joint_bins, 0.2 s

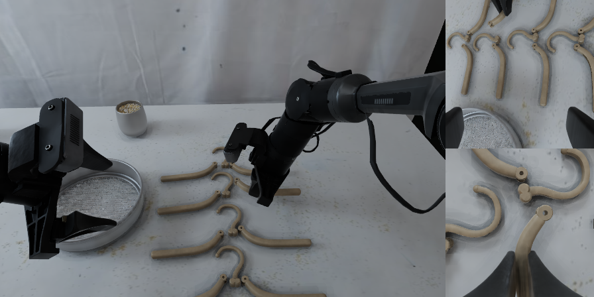R joints 22 122 -86 19 49 -66, 405 -87 46, 11 28 -95, 97 -25 3, 12. L joints -12 69 -43 -48 43 103, 271 139 189, 40 -55 -73, -92 -21 -34, 79. Camera 2 -16 485, 77 -1 -64, -2 -100 -1

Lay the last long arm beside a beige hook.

128 131 130 130 123 123 0 128 128 128 128 128 128 204
